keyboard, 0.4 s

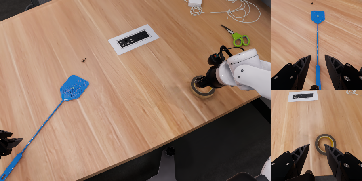R 266 700 466, -19 87 45, 92 0 39, 45. L -419 704 236, 22 87 44, 89 0 -45, 40. Camera 809, 0 86 52, 100 0 0

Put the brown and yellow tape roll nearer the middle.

esc
